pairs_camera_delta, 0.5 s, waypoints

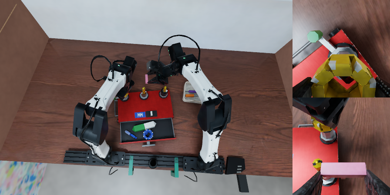R 17 -100 834, -81 24 54, -4 -93 36, 45. L -126 -31 870, -15 27 95, 53 -79 31, 54. Camera 931, 1 -38 -92

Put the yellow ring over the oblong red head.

R: position x=+0 y=+0 z=+0 rotation rx=-0.2 ry=+0.2 rz=+0.0 grip=-45 | L: position x=+0 y=+7 z=+18 rotation rx=-3.1 ry=-0.9 rz=+0.3 grip=-40
